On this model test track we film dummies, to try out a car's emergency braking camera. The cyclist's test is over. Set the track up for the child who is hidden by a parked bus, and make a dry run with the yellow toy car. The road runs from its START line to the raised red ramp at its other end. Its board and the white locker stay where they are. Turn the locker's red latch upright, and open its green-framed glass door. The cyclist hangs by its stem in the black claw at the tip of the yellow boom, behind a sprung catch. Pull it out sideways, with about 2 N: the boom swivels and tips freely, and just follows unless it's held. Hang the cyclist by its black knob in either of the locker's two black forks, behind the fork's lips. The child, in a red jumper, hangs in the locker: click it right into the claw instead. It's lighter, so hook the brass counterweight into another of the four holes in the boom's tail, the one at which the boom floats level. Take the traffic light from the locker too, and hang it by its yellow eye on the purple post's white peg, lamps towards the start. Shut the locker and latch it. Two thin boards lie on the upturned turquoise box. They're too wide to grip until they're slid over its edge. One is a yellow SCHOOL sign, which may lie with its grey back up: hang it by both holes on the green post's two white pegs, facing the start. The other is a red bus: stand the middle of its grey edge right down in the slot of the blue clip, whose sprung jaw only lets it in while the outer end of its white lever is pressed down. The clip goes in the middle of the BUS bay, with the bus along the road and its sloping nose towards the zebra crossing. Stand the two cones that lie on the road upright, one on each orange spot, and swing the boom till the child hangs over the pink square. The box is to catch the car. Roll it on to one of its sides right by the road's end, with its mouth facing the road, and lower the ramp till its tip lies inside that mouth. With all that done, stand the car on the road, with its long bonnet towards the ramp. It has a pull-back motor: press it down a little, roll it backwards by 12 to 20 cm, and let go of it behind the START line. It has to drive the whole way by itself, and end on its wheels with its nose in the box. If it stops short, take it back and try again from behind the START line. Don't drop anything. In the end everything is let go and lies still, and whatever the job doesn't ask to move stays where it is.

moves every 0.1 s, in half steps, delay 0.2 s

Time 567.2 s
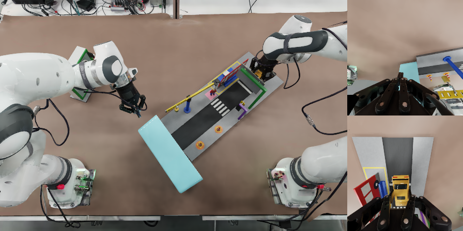C570 R602741386480596482565499424043e632599310 L457729333526583450591498542000e399595287

R467546498
R470540500
R472536501
R474534502
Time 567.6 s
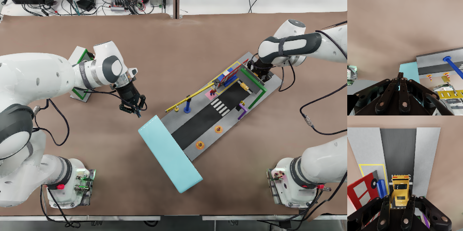C570 R599745385479596482565499424043e632600312 L457729333526583450591498542000e399595287

R476534503
R476534503
R474534502
R474534502
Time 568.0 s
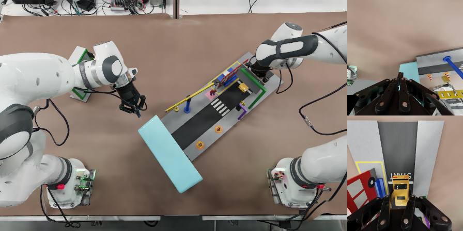C570 R597747383480596482565499424043e631601312 L457729333526583450591498542000e399595287

R477532504
R481528506
R485524508
R485522510
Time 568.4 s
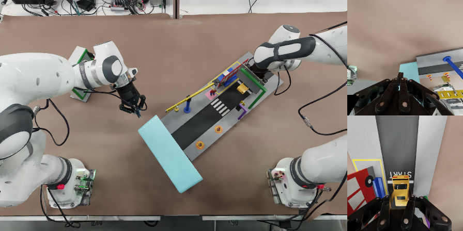C570 R596749382480596482565499424043e630601313 L457729333526583450591498542000e399595287

R485520510
R486520508
R491514509
R493508508
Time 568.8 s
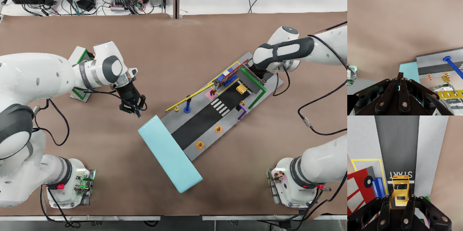C570 R595750382479596482563500423043e630602314 L457729333526583450591498542000e399595287

R497500510
R498496508
R500494504
R502496501
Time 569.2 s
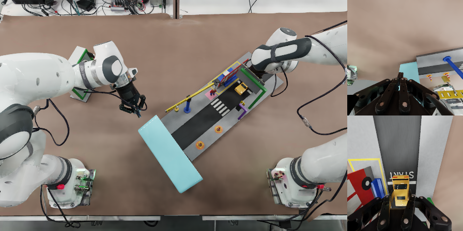C570 R594752383478596483563500422043e630603316 L457729333526583450591498542000e399595287

R502498496
R502498496
R502498496
R502498496
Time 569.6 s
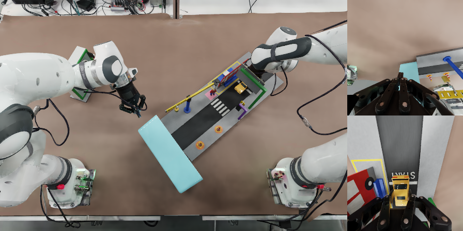C570 R594751384478596483563500422043e630603316 L457729333526583450591498542000e399595287

R502498496
hold
hold
hold
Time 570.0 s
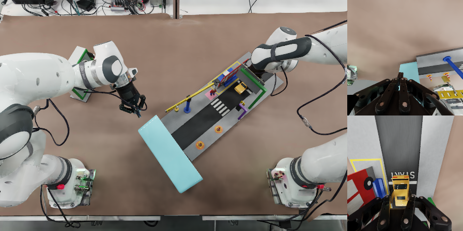C570 R594752383478596482563500422043e630603316 L457729333526583450591498542000e399595287

hold
hold
hold
hold
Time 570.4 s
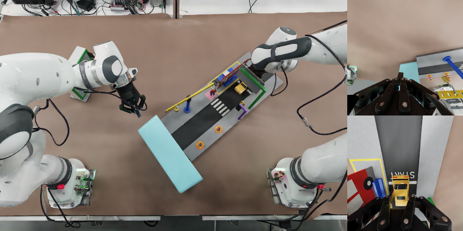C570 R594752383478596482563500422043e630603316 L457729333526583450591498542000e399595287

hold
hold
hold
hold
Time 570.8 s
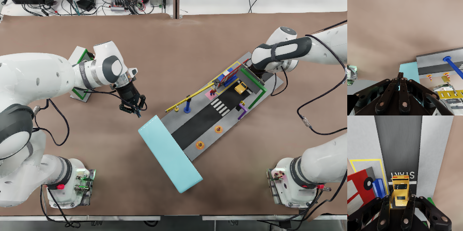C570 R594752384478596482563500422043e630603316 L457729333526583450591498542000e399595287

hold
hold
hold
hold
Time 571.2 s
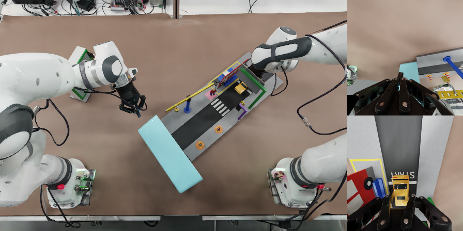C570 R594752383478596482563500422043e630603316 L457729333526583450591498542000e399595287

hold
hold
hold
hold
